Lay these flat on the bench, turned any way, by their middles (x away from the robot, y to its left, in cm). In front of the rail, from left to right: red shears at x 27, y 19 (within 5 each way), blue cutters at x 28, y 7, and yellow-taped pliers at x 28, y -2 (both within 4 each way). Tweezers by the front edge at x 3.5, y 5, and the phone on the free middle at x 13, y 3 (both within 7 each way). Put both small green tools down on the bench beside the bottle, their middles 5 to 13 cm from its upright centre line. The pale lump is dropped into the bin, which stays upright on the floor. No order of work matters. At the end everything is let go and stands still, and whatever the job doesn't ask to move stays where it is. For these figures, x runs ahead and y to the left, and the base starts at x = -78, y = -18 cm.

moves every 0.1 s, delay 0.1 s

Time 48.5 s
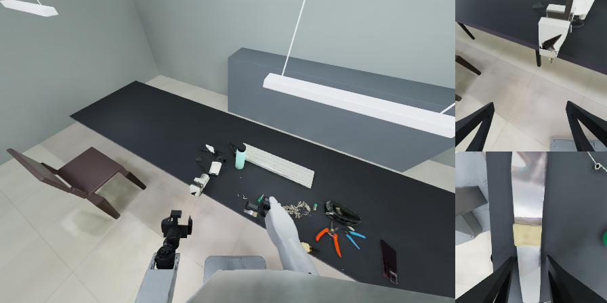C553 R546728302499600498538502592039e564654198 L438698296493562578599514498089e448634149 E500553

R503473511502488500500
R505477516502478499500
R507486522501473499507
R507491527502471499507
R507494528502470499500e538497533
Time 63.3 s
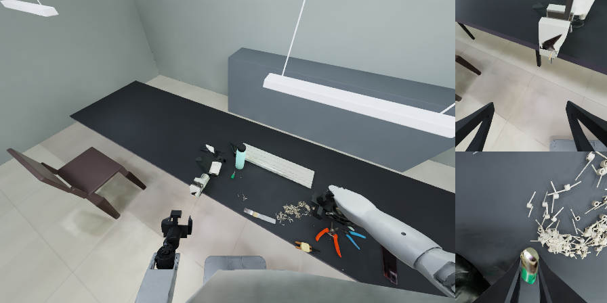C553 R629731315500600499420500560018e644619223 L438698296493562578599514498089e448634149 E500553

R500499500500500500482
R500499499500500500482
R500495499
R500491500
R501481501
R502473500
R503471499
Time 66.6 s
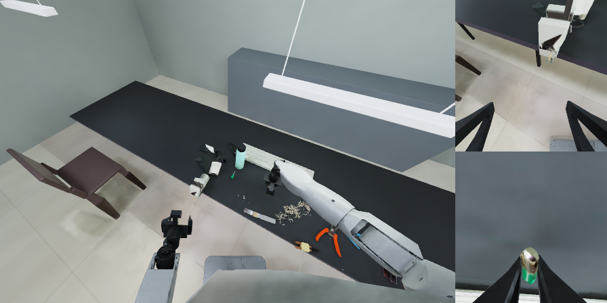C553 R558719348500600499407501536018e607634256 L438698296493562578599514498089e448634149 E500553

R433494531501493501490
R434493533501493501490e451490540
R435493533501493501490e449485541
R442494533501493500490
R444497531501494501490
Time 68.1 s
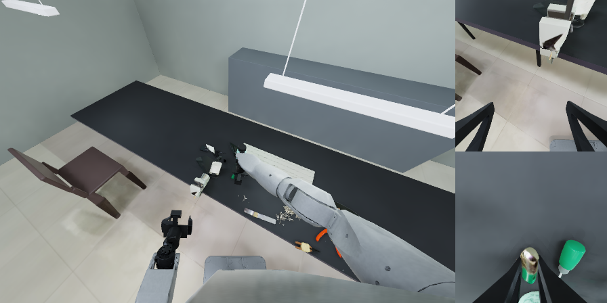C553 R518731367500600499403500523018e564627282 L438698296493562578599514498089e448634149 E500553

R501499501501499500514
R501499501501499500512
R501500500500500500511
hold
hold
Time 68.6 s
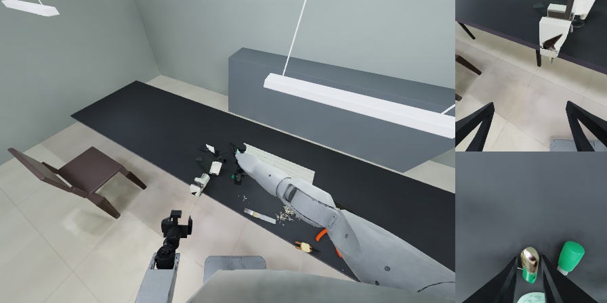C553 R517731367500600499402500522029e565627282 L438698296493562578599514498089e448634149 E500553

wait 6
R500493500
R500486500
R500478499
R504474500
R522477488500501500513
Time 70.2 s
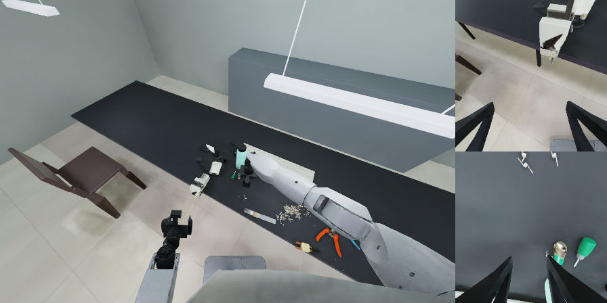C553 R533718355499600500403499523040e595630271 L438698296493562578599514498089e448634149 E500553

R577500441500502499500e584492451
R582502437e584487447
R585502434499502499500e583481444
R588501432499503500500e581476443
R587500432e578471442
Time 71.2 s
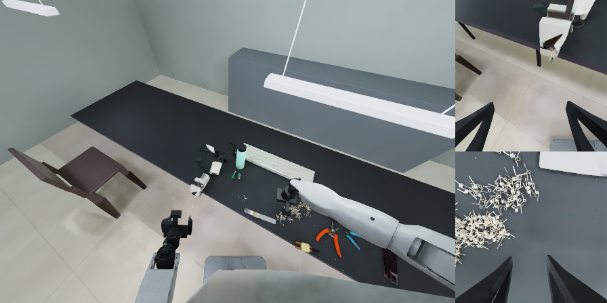C553 R582720315498600499404499527040e642616238 L438698296493562578599514498089e448634149 E500553

R575500444500502498500e546454458
R575499444500502498500e543451460
R575498445499502498500e539449463
R575498445499502498500e534448466
R574498446499502498500e530448469
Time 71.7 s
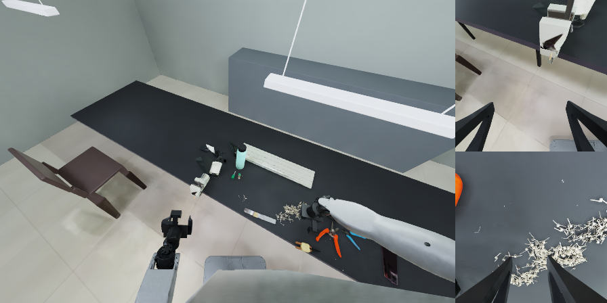C553 R609720293498600500405498530040e658599222 L438698296493562578599514498089e448634149 E500553

R570498448499502498500e525451474
R566498451499502497500e520454479
R554498461
R542499469
R528499478
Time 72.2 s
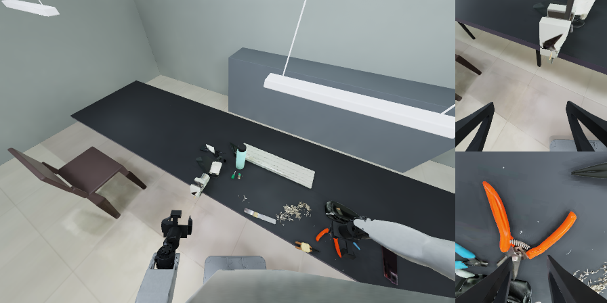C553 R637719273500600500405500532040e667580213 L438698296493562578599514498089e448634149 E500553

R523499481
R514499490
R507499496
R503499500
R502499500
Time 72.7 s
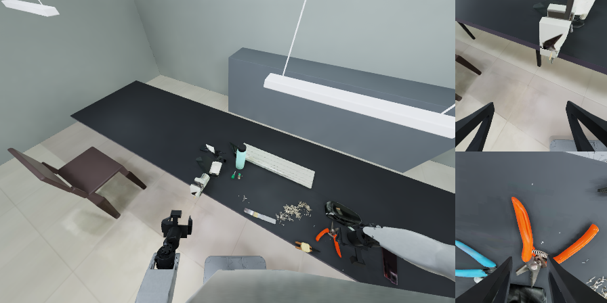C553 R641720269500600499405500532040e668577211 L438698296493562578599514498089e448634149 E500553

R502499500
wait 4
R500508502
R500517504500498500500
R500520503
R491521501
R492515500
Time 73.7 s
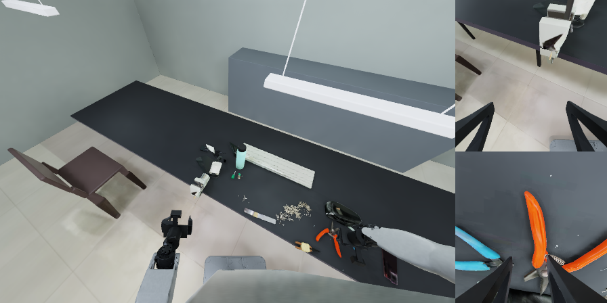C553 R643726269501600499405502531040e667581212 L438698296493562578599514498089e448634149 E500553

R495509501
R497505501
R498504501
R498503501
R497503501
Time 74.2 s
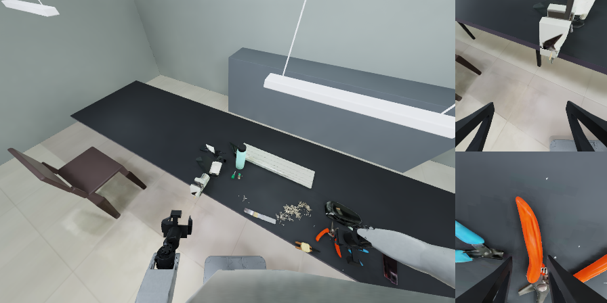C553 R644730269502600499405502531040e665585212 L438698296493562578599514498089e448634149 E500553

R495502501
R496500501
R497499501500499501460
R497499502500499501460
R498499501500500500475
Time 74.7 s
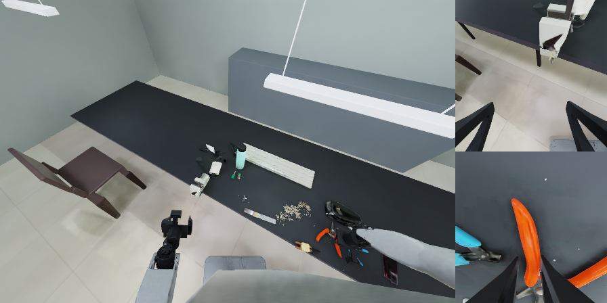C553 R643730269500600499405501530016e665586212 L438698296493562578599514498089e448634149 E500553

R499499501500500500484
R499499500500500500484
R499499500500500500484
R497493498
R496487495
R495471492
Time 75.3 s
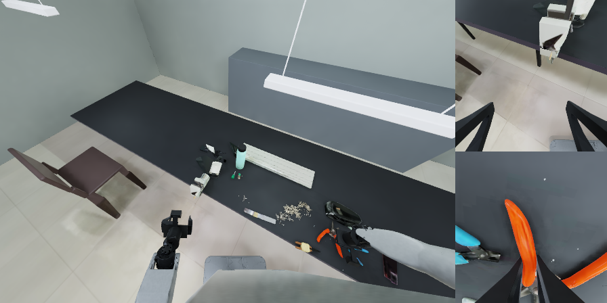C553 R640730269501600499405501530016e666583212 L438698296493562578599514498089e448634149 E500553

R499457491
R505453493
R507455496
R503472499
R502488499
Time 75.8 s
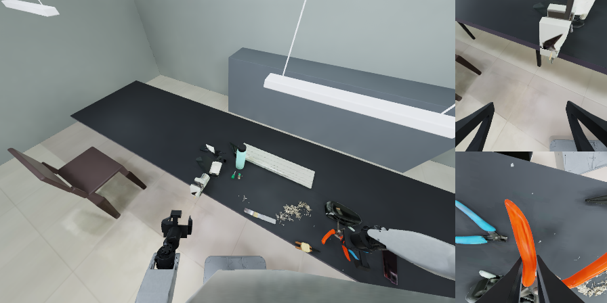C553 R639711266500600499404501529016e670570210 L438698296493562578599514498089e448634149 E500553

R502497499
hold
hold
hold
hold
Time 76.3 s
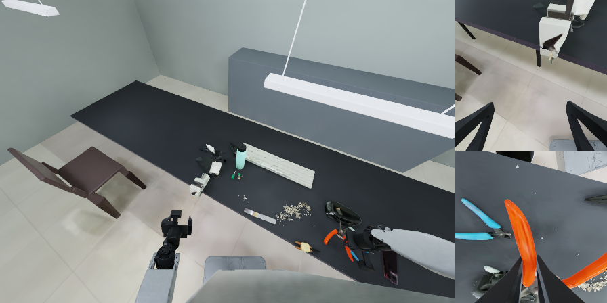C553 R640711265501600499404501530016e670568210 L438698296493562578599514498089e448634149 E500553

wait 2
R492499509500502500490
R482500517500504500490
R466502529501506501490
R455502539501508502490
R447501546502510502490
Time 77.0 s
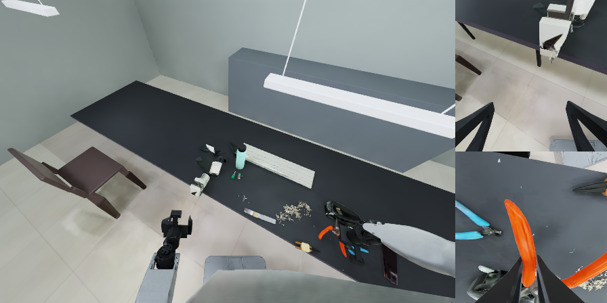C553 R632712273503600497408504539016e668577213 L438698296493562578599514498089e448634149 E500553

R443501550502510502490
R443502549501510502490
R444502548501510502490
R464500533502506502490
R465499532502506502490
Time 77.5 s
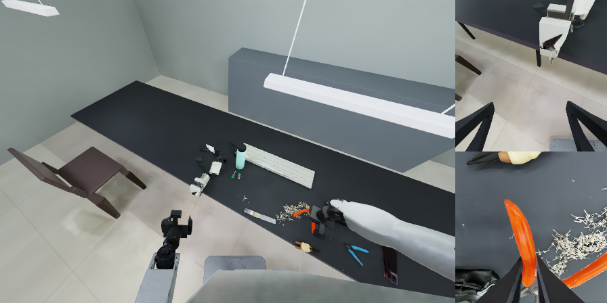C553 R606714295499600499416500554016e659597221 L438698296493562578599514498089e448634149 E500553

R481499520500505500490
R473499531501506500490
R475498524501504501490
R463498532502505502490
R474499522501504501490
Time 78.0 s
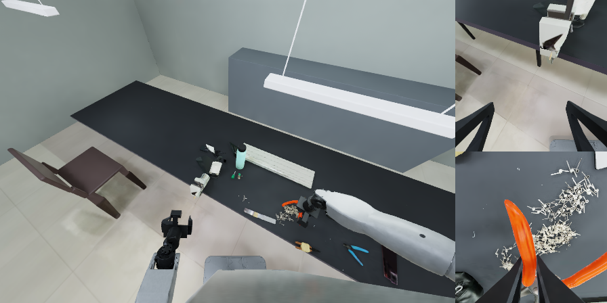C553 R595715305500600498421501562016e651609227 L438698296493562578599514498089e448634149 E500553

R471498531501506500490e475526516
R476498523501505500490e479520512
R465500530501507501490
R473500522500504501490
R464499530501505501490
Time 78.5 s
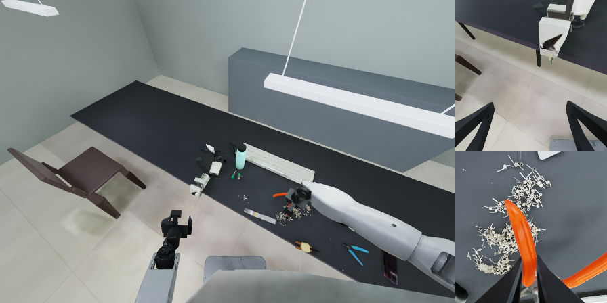C553 R584716317501600498428502570016e641619234 L438698296493562578599514498089e448634149 E500553

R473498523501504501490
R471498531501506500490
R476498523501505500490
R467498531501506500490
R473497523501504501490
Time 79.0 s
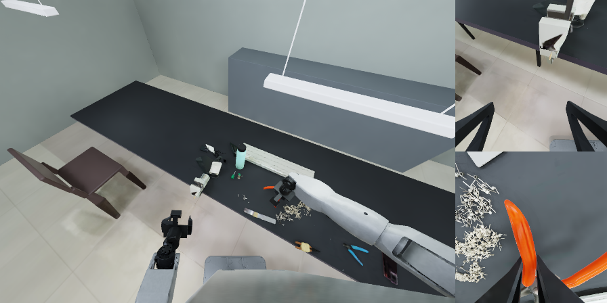C553 R572717327500600498436502577016e629627243 L438698296493562578599514498089e448634149 E500553

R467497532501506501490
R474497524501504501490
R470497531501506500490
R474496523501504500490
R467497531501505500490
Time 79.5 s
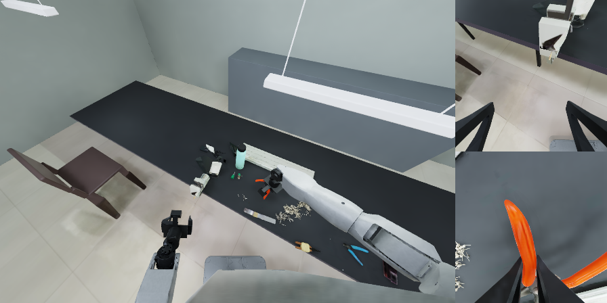C553 R560718339500600498444502583016e616631252 L438698296493562578599514498089e448634149 E500553

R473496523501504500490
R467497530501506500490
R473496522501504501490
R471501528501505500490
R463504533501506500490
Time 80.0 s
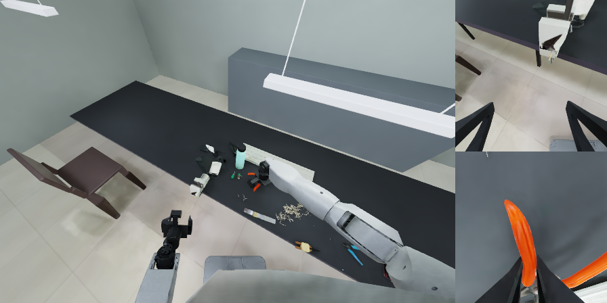C553 R548719350500600498452502588016e601634261 L438698296493562578599514498089e448634149 E500553

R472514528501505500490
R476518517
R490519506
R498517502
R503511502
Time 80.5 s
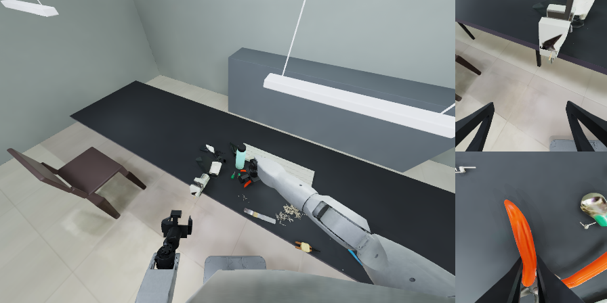C553 R538729357499600498457501590016e587635268 L438698296493562578599514498089e448634149 E500553

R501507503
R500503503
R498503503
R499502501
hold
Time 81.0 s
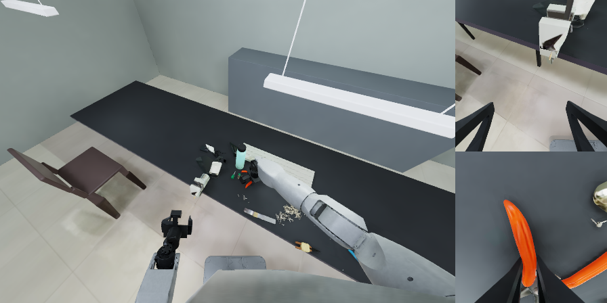C553 R540730359499600499457500590016e586635268 L438698296493562578599514498089e448634149 E500553

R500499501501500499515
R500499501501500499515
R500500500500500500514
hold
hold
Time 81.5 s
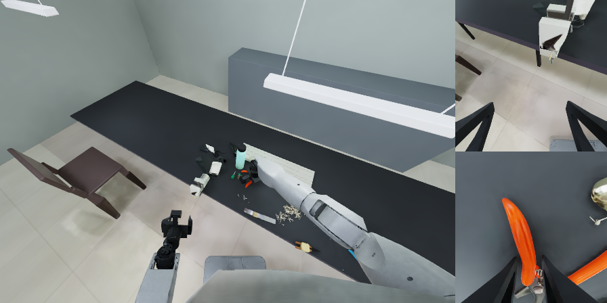C553 R540731359500600500457500591030e586635269 L438698296493562578599514498089e448634149 E500553

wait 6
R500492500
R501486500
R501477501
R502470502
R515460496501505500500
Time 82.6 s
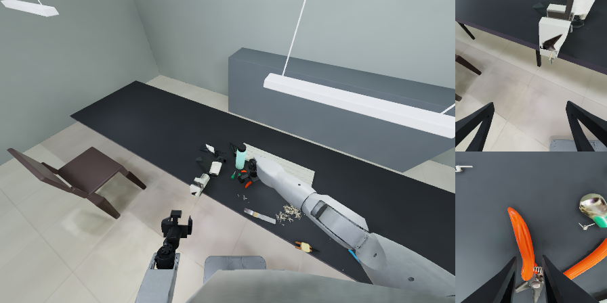C553 R538724358499600499456501590030e590635266 L438698296493562578599514498089e448634149 E500553

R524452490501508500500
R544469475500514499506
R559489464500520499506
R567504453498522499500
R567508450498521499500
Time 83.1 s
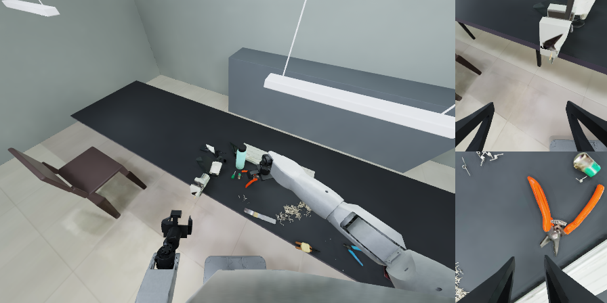C553 R557709348498600501483499599035e609634254 L438698296493562578599514498089e448634149 E500553

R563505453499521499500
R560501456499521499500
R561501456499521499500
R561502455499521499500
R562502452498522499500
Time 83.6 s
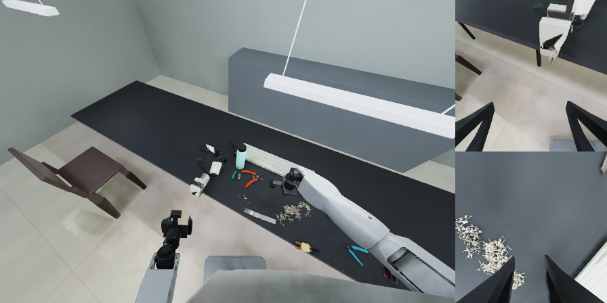C553 R585711328498600501520499598035e628632230 L438698296493562578599514498089e448634149 E500553

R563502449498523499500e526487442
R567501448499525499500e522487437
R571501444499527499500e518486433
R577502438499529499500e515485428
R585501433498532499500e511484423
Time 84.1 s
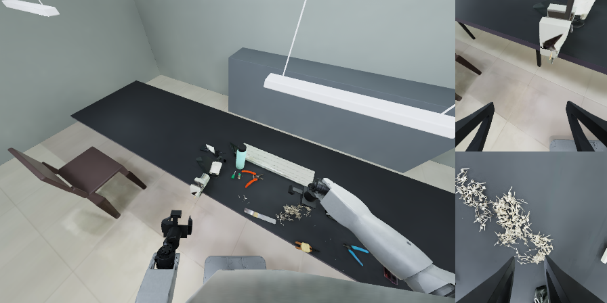C553 R607711313498600501547499588035e636628211 L438698296493562578599514498089e448634149 E500553

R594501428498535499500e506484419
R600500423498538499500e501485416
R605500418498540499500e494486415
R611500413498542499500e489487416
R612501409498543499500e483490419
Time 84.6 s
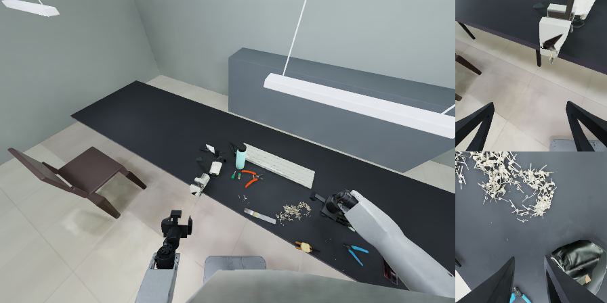C553 R631710298499600502571499570035e636626193 L438698296493562578599514498089e448634149 E500553

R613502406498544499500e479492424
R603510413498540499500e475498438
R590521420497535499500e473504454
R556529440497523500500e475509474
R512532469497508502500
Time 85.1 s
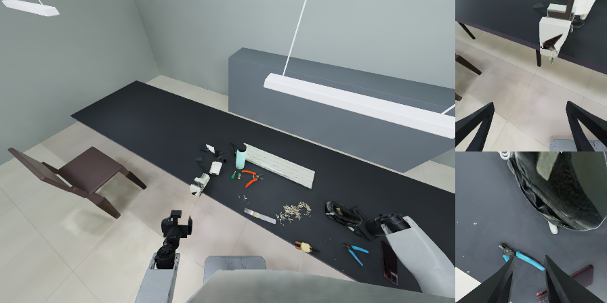C553 R670715269504600500596496529035e629626176 L439698296493562578599514498089e448634149 E500553

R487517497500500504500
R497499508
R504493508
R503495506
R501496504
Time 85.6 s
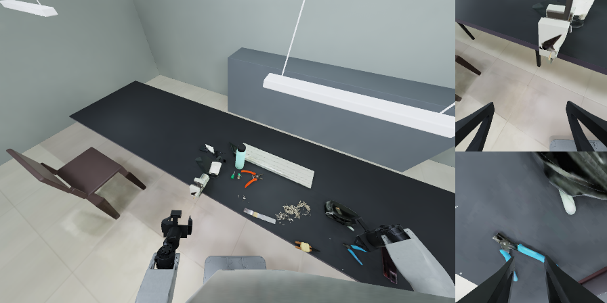C553 R664721267499600500596501529035e625629174 L438698296493562578599514498089e448634149 E500553

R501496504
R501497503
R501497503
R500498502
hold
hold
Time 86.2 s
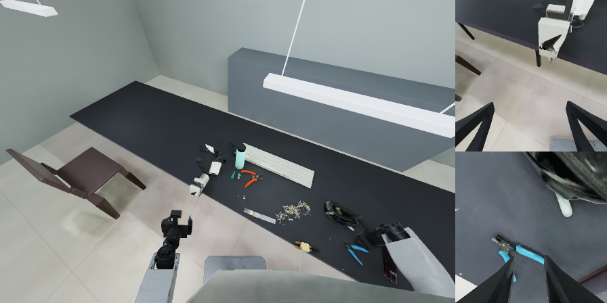C553 R665720269499600500596500529035e625628173 L438698296493562578599514498089e448634149 E500553

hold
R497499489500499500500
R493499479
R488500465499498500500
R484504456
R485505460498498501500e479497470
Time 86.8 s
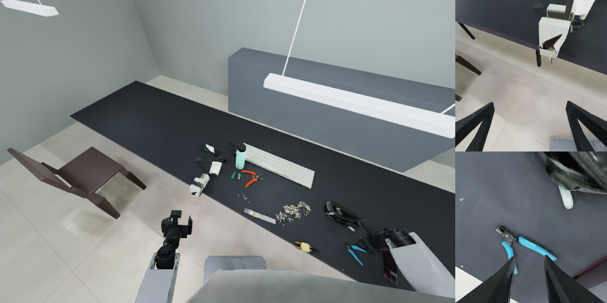C553 R663718261501600502595498532035e623627167 L438698296493562578599514498089e448634149 E500553

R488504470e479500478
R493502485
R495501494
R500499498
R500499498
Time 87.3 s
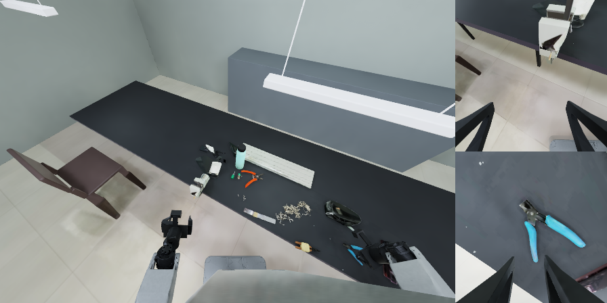C553 R659720253500600500594500533035e617627161 L438698296493562578599514498089e448634149 E500553

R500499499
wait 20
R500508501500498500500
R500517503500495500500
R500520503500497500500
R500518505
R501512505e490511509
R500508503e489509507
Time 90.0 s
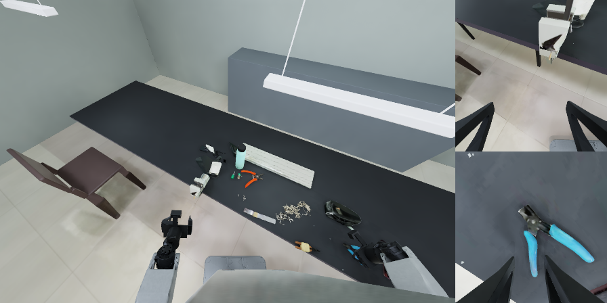C553 R660728254501600500593499538035e616629163 L438698296493562578599514498089e448634149 E500553

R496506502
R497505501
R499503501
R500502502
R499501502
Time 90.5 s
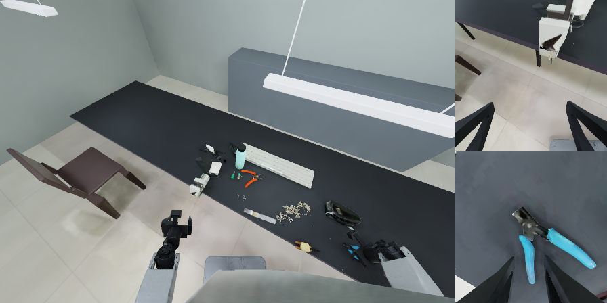C553 R660730254500600501593500537035e614631165 L438698296493562578599514498089e448634149 E500553

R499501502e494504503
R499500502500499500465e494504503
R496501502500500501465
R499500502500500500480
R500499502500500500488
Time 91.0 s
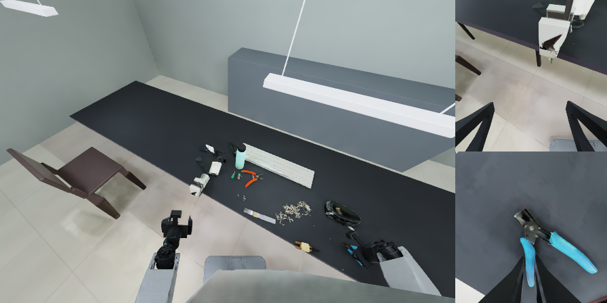C553 R659731254500600501593500538013e613632165 L438698296493562578599514498089e448634149 E500553

R500499501500500500488
R500499501500500500488
R500493500
R500487500
R501471499
R501458498
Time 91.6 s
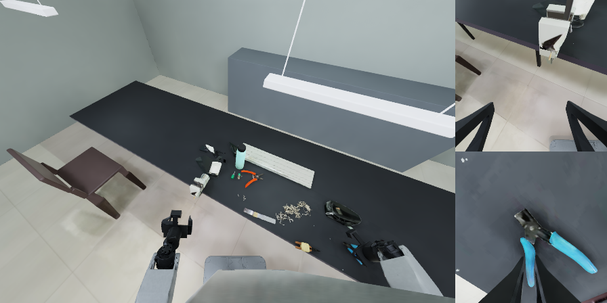C553 R658726255499600501593501537012e613631164 L438698296493562578599514498089e448634149 E500553

R502455497
R503457499e503489487
R500475499e498496493
R500491499
R495500498
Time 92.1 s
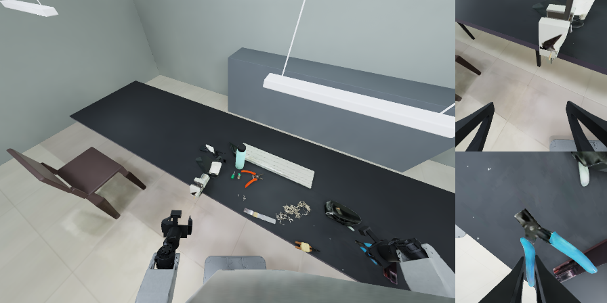C553 R660710255501600501592498538012e616627159 L438698296493562578599514498089e448634149 E500553

R496500498
R498499499
R498499499
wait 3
R491499508500498500490
R482499517500495500490
R469498533500491500490
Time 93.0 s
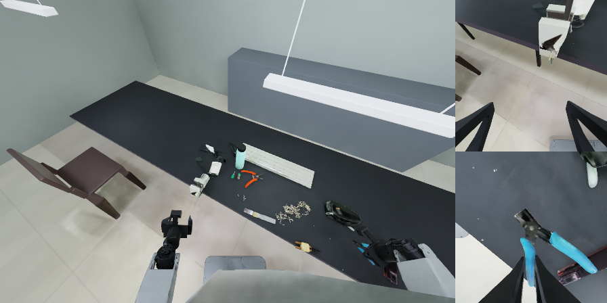C553 R655712255499600499592501539012e616628161 L438698296493562578599514498089e448634149 E500553

R463495547501489499490e498515527
R461491558502487498490e498519535
R457492561503487499490
R454493558502487500490
R457493556502487499490
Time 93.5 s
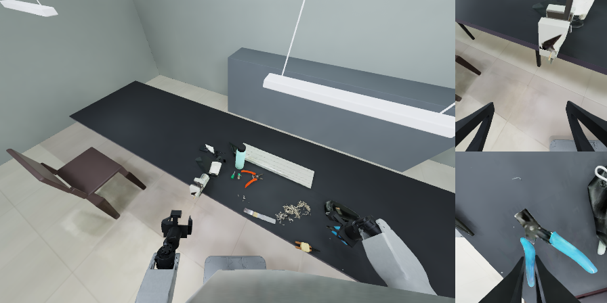C553 R630714278498600498581503559012e615635175 L438698296493562578599514498089e448634149 E500553

R462492559503487498490e492519546
R462493559502488499490e484521549
R456498560502488500490
R446502559501486501490
R449500561502486500490e477516557
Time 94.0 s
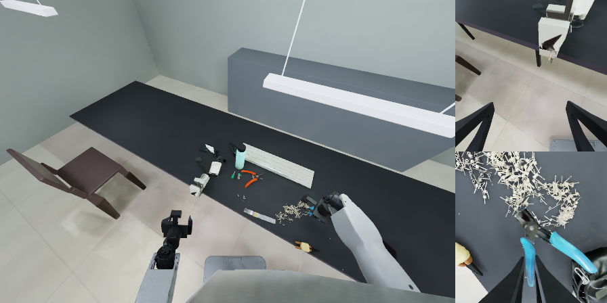C553 R609714302499600498566502575012e612642196 L438698296493562578599514498089e448634149 E500553

R452499565502486499490e472515560
R447499567502486500490e469513563
R442500567502485500490e469509565
R441500568502484500490e466505567
R441499570502484500490e464501569
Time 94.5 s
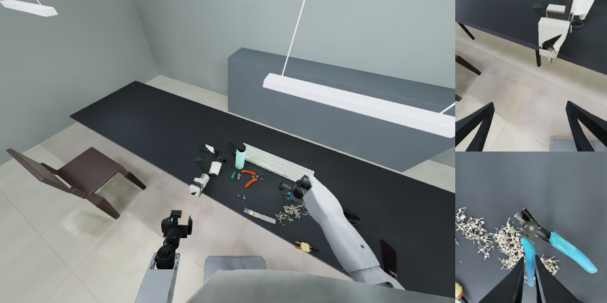C553 R588717326500600499549501587012e601647219 L438698296493562578599514498089e448634149 E500553

R443500568502485500490e463497569
R445502566502485500490e462494568
R458512552502489500490e466493553
R472521537501493500490e470494539
R488521517
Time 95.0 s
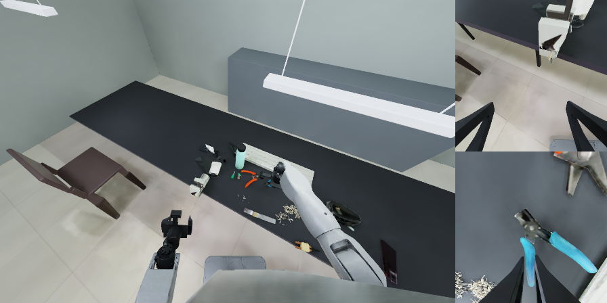C553 R568723349500600500532500595012e588647241 L438698296493562578599514498089e448634149 E500553

R498518504
R504514500
R503509501
R502505502
R502503503
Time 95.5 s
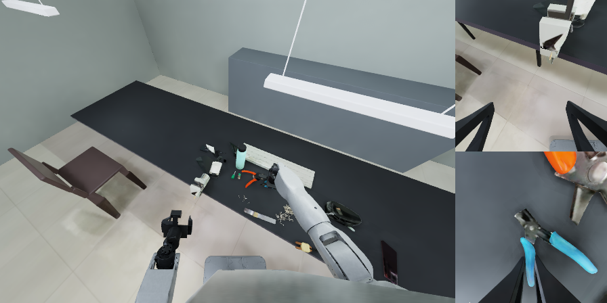C553 R567731348500600499532501595012e583647245 L438698296493562578599514498089e448634149 E500553

R501502502
R501501502
R501500501501500500515
R501500501501500500515
R501500501501500500513
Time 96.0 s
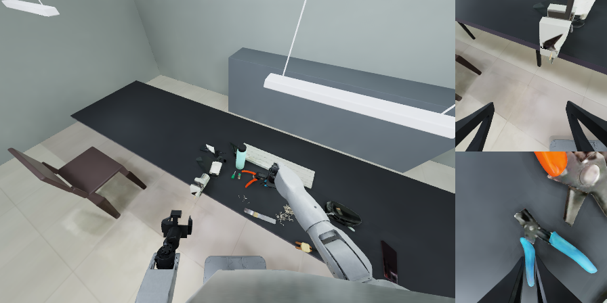C553 R568731350500600500532500595024e583647246 L438698296493562578599514498089e448634149 E500553

hold
hold
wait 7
R500492500
R500486500
R502477499
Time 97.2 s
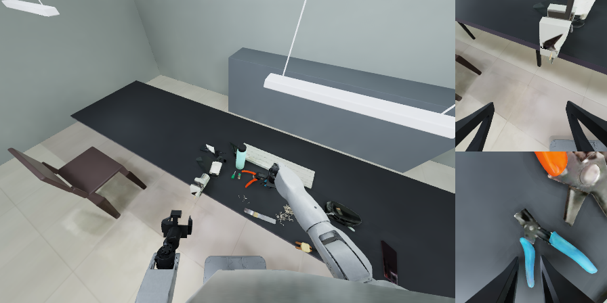C553 R566729349499600500531500595026e584647244 L438698296493562578599514498089e448634149 E500553

R502471500
R514474481501500499538
R522479461501499498538
R528494438499499498523
R533504430498499498506
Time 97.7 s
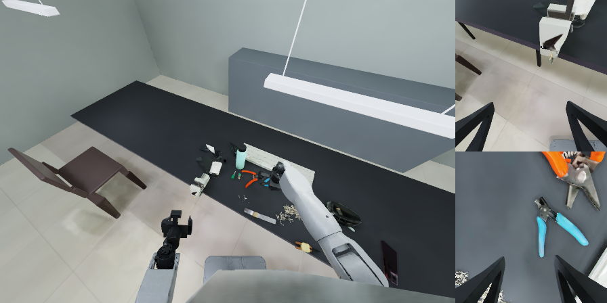C553 R570717338498600502530498595062e593648232 L438698296493562578599514498089e448634149 E500553

R532504427e540495434
R530501425e540490432
R532500423499499499500e538485428
R534500419e536481425
R534500413499498499500e535475420
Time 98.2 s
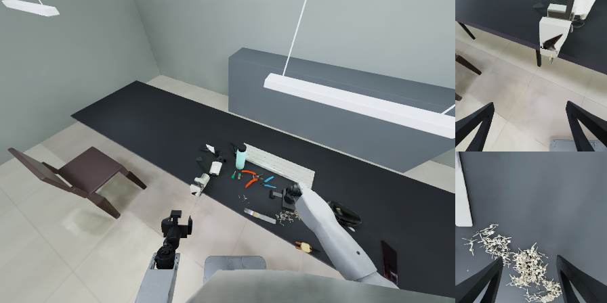C553 R582719311499600501530500595063e606646206 L438698296493562578599514498089e448634149 E500553

R535500408e534469416
R535500409e532466419
R529499423e527468432
R528499424499497499500e525465434
R523498438499497499500e520470447
